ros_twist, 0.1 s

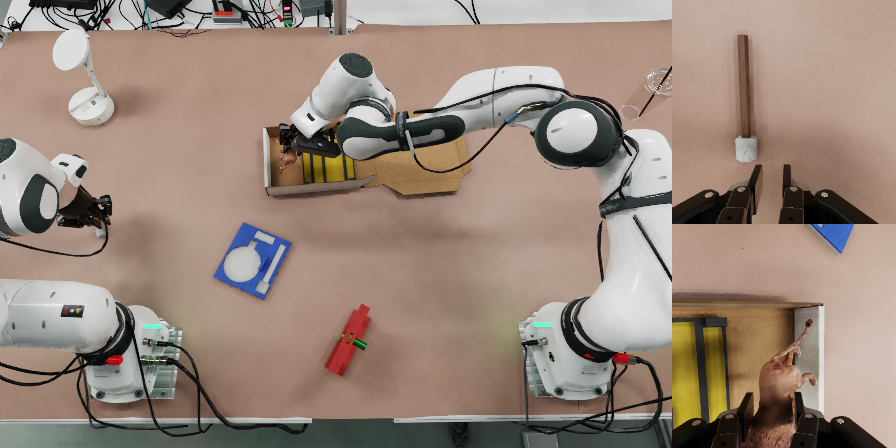R 476 143 87, -5 48 -88, -6 88 48, 39. L 275 640 66, -3 0 -100, 44 -90 -1, 21. Camera -91 14 1037, 34 1 -94, 0 -100 -1

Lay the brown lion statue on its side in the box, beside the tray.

right_twist: {linear: {x: 0.001, y: 0.005, z: -0.002}, angular: {x: 0.00, y: 0.00, z: 0.00}}
right_gripper: {position: 0.000}
left_twist: {linear: {x: -0.007, y: 0.023, z: -0.002}, angular: {x: 0.00, y: 0.00, z: 0.00}}
left_gripper: {position: 0.021}
